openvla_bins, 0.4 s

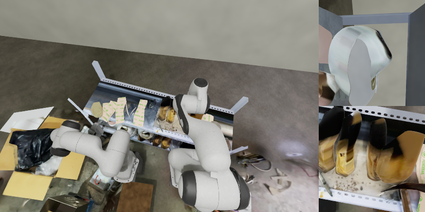R 204 7 975, -1 44 90, 100 7 -3, 77. L -554 176 1421, 43 -75 50, 6 -53 -84, 78. Camera 1527, 2 -46 -89

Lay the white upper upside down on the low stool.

128 128 128 128 128 128 253 128 128 128 127 128 129 255
